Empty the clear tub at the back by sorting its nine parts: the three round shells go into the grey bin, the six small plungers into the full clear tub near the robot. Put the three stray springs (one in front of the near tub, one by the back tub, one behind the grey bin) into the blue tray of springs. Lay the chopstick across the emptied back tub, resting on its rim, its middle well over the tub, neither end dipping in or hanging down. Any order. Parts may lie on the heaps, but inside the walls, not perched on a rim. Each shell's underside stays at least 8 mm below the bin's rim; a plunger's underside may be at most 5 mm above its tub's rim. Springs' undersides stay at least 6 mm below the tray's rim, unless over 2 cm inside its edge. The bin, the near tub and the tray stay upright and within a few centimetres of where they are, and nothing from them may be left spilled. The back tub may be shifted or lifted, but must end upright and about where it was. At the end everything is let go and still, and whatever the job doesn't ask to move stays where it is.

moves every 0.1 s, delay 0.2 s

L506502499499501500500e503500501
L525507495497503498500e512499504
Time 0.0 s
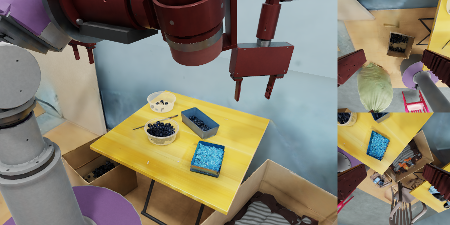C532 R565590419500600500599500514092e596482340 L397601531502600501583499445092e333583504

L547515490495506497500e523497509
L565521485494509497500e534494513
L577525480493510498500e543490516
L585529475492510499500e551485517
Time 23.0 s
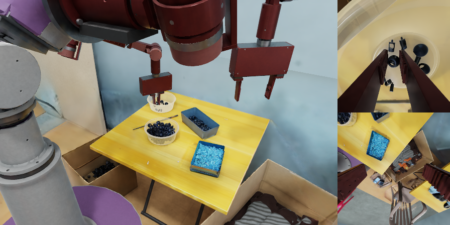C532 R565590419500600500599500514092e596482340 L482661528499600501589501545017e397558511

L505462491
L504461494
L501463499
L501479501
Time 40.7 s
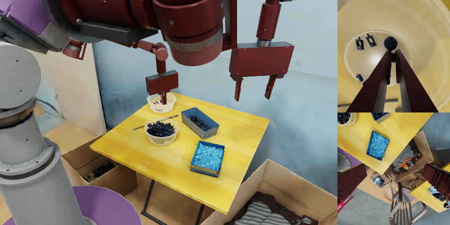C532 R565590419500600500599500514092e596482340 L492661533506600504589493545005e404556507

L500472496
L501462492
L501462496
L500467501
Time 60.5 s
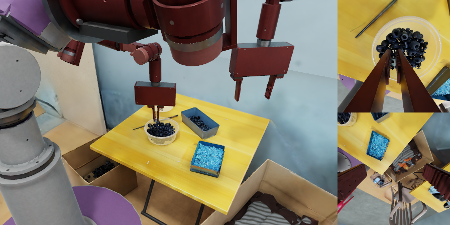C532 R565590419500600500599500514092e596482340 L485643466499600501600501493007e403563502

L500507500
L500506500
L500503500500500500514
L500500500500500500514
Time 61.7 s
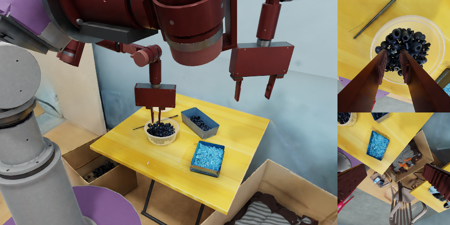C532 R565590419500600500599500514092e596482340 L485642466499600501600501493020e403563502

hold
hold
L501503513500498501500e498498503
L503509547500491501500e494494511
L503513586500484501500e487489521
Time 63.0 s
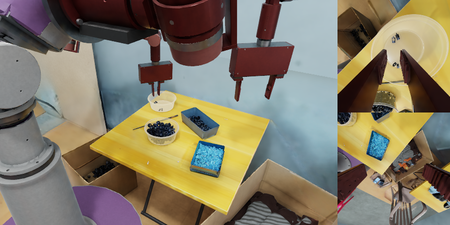C532 R565590419500600500599500514092e596482340 L482645528499600501594501533020e394553516

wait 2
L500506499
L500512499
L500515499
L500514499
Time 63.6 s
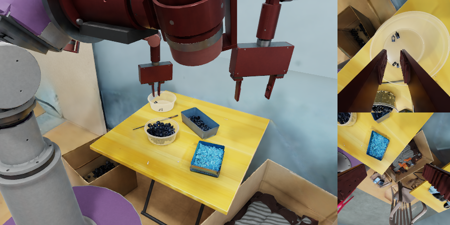C532 R565590419500600500599500514092e596482340 L482647528499600500594501534020e394554516

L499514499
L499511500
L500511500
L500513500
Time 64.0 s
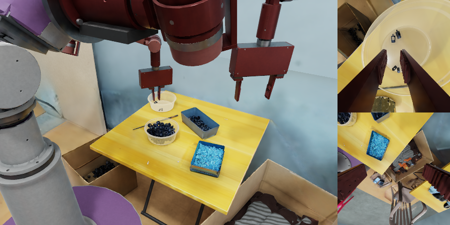C532 R565590419500600500599500514092e596482340 L482653527499600500594501534020e395556514

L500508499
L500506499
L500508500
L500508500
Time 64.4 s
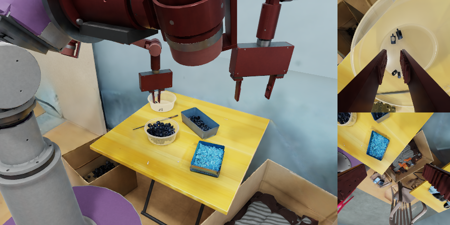C532 R565590419500600500599500514092e596482340 L482657527499600500594501534020e396558512

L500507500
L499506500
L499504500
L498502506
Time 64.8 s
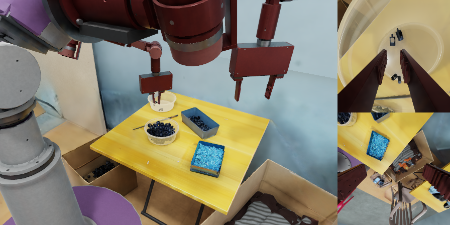C532 R565590419500600500599500514092e596482340 L482660528499600500594501534020e397559511

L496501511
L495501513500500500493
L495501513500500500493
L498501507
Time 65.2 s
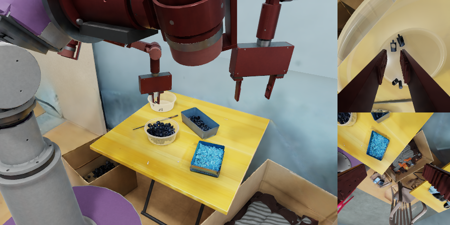C532 R565590419500600500599500514092e596482340 L480661531499600500594501533016e397559511

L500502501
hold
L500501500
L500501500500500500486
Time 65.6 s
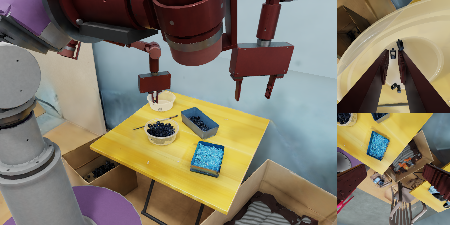C532 R565590419500600500599500514092e596482340 L480661533499600500594501533014e396559511

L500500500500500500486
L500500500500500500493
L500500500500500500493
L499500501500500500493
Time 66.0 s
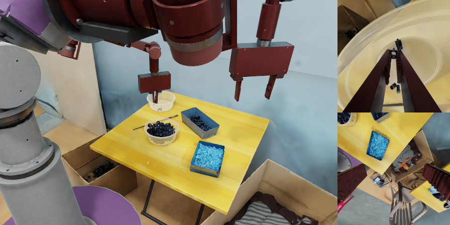C532 R565590419500600500599500514092e596482340 L480661533499600500594501533007e396558512

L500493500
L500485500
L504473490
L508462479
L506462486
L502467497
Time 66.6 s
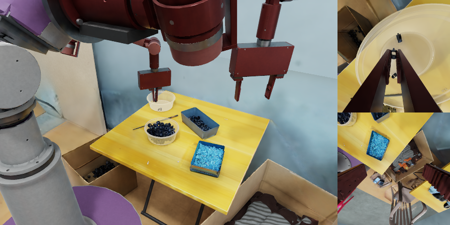C532 R565590419500600500599500514092e596482340 L482651528499600500594501533007e395556515

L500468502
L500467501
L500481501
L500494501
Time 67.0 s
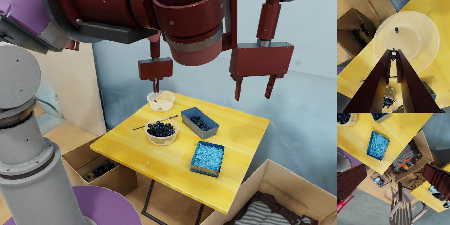C532 R565590419500600500599500514092e596482340 L482637527499600500594501533007e393551518

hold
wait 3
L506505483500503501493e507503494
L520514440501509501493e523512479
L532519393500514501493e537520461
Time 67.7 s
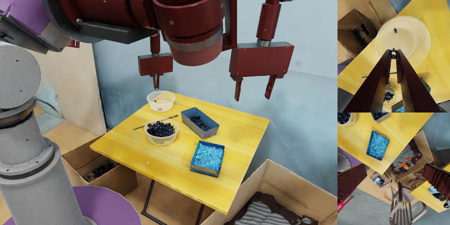C532 R565590419500600500599500514092e596482340 L483636526499600500595501532007e396551516

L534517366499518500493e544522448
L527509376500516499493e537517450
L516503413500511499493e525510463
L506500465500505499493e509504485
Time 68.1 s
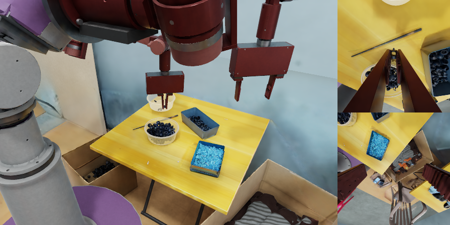C532 R565590419500600500599500514092e596482340 L496642476499600501599501510007e408557503

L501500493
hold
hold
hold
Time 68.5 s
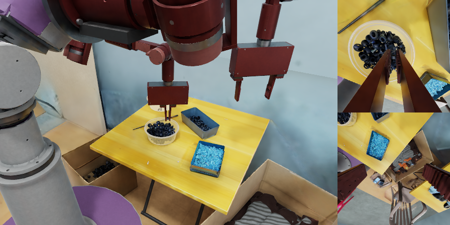C532 R565590419500600500599500514092e596482340 L498643467500600501600500506007e412559496

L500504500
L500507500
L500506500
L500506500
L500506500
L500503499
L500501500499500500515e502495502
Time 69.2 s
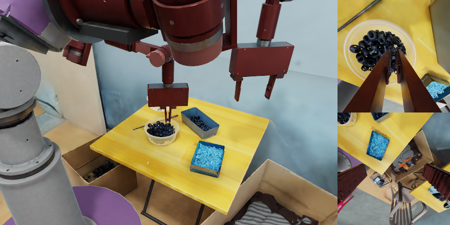C532 R565590419500600500599500514092e596482340 L497646468500600501600500507007e412559495

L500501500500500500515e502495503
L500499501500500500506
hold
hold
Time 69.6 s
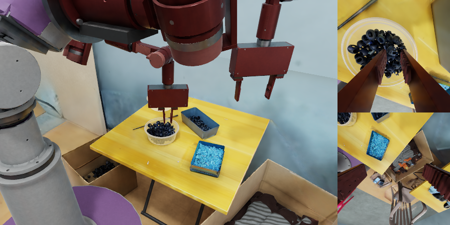C532 R565590419500600500599500514092e596482340 L497646467499600501600501506021e413559496

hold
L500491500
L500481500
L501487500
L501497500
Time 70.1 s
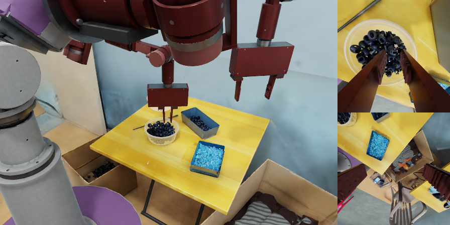C532 R565590419500600500599500514092e596482340 L497643467499600501600501506021e413558496

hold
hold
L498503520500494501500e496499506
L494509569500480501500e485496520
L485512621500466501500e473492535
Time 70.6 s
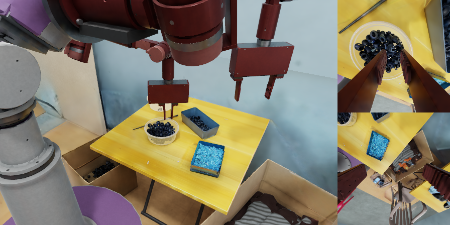C532 R565590419500600500599500514092e596482340 L497642470499600500600501509021e410556500

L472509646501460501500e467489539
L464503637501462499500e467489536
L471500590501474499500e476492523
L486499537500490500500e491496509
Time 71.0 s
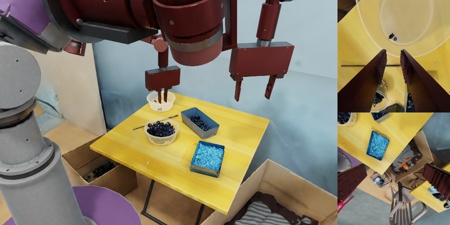C532 R565590419500600500599500514092e596482340 L487646525498600501580501559021e402554511

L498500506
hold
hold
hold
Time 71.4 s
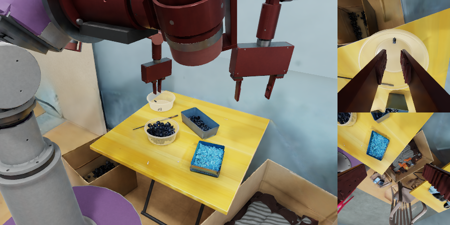C532 R565590419500600500599500514092e596482340 L483645534498600501575501566021e397552515

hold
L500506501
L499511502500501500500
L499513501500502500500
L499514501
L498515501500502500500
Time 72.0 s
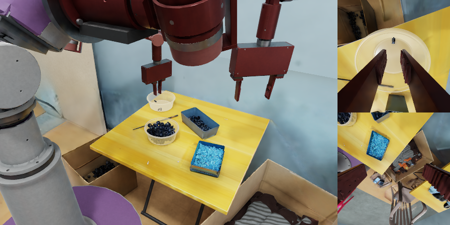C532 R565590419500600500599500514092e596482340 L483649535499600500576501565021e398553514

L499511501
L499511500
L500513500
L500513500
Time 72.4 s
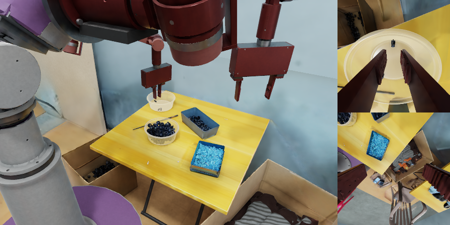C532 R565590419500600500599500514092e596482340 L483654535499600500577500564021e399555512

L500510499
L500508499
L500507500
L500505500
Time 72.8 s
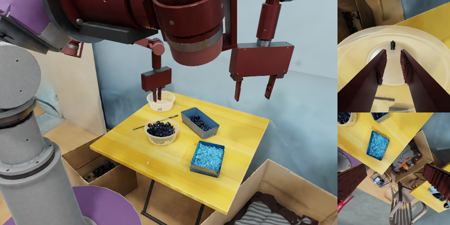C532 R565590419500600500599500514092e596482340 L483658535499600500577501564021e400557510

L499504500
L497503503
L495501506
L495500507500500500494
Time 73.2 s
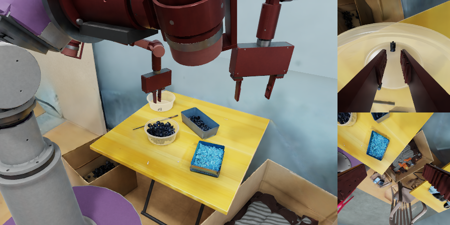C532 R565590419500600500599500514092e596482340 L483660535499600500577501564021e400557509

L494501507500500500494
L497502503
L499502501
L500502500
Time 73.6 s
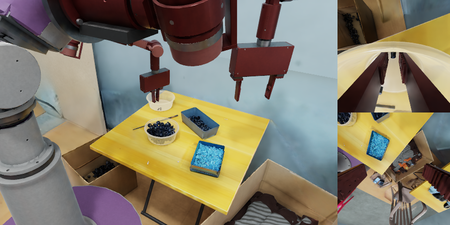C532 R565590419500600500599500514092e596482340 L480661539499600501577501564016e399558510

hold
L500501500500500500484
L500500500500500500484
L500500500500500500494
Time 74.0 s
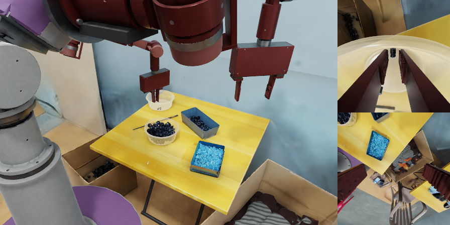C532 R565590419500600500599500514092e596482340 L480661538499600500577501564006e399558510

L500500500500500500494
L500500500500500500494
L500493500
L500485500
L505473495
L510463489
